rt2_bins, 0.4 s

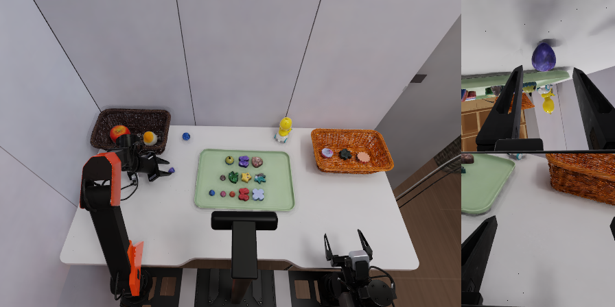R 127 -319 125, 100 7 -6, 8 -98 19, 94. L 403 273 32, 33 -60 -73, 93 34 14, 42. Camera -111 29 900, 56 0 -83, 2 -100 2

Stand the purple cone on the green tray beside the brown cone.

0 128 128 128 128 128 128 0 131 124 121 128 128 128 140
